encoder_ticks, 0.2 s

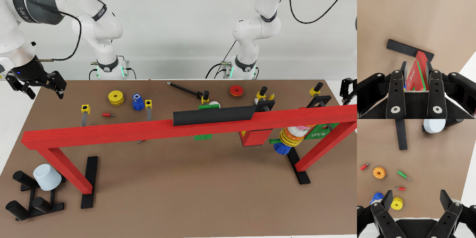R joints -5 2 1 -92 -1 91 -3, 556 -442 327, -2 -1 -100, 1 -100 1, 87. L joints 5 4 7 -95 -6 107 81, 601 562 296, 15 -4 -99, 89 44 12, 32. Camera 1047 -42 876, -58 3 -81, 3 100 2
1987,2067,2060,1003,2040,3084,2014,87,2108,2092,2129,962,1982,3265,2968,32

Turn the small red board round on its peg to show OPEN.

1987,2067,2060,1003,2040,3084,2014,88,2110,2109,2120,933,1943,3353,3211,32
